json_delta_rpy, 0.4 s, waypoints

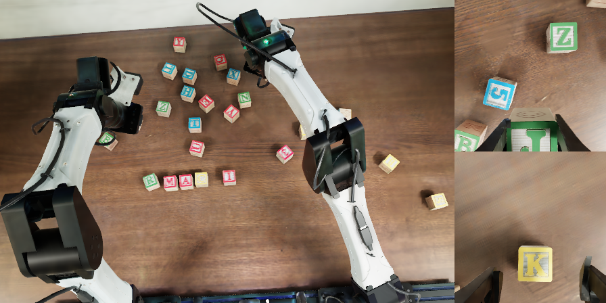R 569 -99 67, 43 -22 -88, -44 -90 1, 59. L 432 249 99, 34 -11 -93, -26 -96 2, 30. Camera 47 15 902, 34 2 -94, -5 -100 -4

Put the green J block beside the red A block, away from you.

{"right": {"position": {"x": 0.1, "y": 0.0, "z": 0.1}}, "left": {"position": {"x": -142.5, "y": -89.1, "z": 19.4}, "rotation": {"roll": 0.7, "pitch": -2.3, "yaw": 15.5}, "grip": 0.00}}
